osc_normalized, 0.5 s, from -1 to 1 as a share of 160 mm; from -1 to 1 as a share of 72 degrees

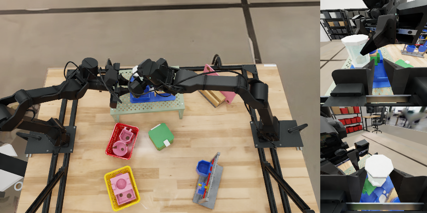R 213 93 232, 61 62 -50, 71 -71 -1, 47. L 167 121 205, 0 -96 -26, -100 0 0, 19. Camera -308 7 1020, 43 0 -90, -2 -100 -2

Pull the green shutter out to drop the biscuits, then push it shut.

[0.000, 0.000, 0.000, 0.000, 0.000, 0.000, 0.93, -0.002, -0.054, -0.013, 0.000, 0.000, 0.000, 0.52]
